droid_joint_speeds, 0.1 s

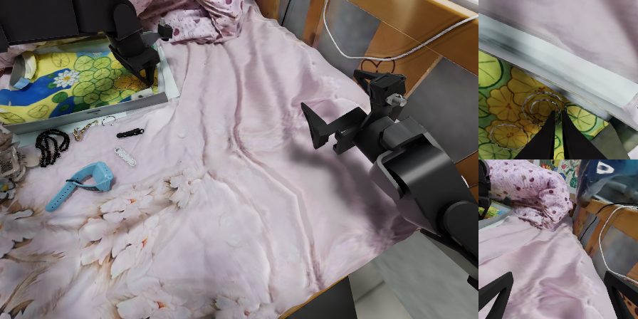R joints -6 39 36 -131 -9 -18 29, 492 -131 140, 91 42 -5, 41 -85 33, 99. L joints 86 -36 -111 64 91 -14 -66, 663 264 17, 3 0 -100, -68 -73 -1, 7. Torso joints 220. Base. Camera 218 27 401, 48 0 -87, 0 -100 0

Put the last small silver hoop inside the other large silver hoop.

[0.00, 0.00, 0.00, 0.00, 0.00, 0.00, 0.00, 0.01, 0.27, -0.14, 0.00, 0.31, 0.01, -0.10, -0.16, 0.85, 0.000, 0.000, 0.000, 0.00]
